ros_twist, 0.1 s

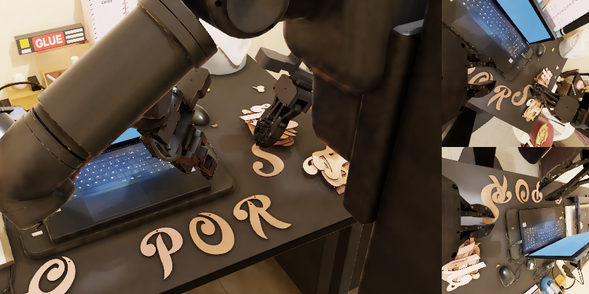R 356 -57 95, 11 51 -85, 99 -16 3, 14. L 283 135 135, 33 -40 -85, -78 -63 0, 33. Camera -487 483 838, 70 -37 -61, -46 -89 0

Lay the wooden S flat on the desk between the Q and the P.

right_twist: {linear: {x: 0.024, y: 0.140, z: 0.004}, angular: {x: -0.08, y: -0.03, z: -0.03}}
right_gripper: {position: 0.000}
left_twist: {linear: {x: 0.034, y: -0.039, z: -0.024}, angular: {x: -0.03, y: -0.02, z: -0.17}}
left_gripper: {position: 0.032}
